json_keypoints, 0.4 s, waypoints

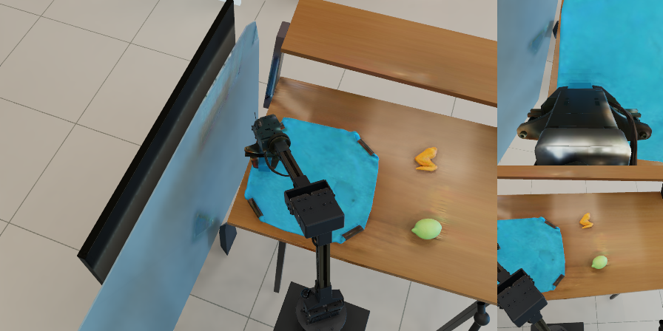R 285 230 47, 0 -1 -100, 29 -96 1, 28. Camera -306 29 1107, 46 19 -87, 36 -93 -1
{"arm": {"points": [284.4, 231.1, 167.4, 277.8, 253.1, 47.2, 291.6, 206.9, 47.7]}}

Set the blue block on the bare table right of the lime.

{"arm": {"points": [309.7, 96.4, 190.3, 306.4, 113.0, 70.2, 317.0, 79.6, 70.4]}}
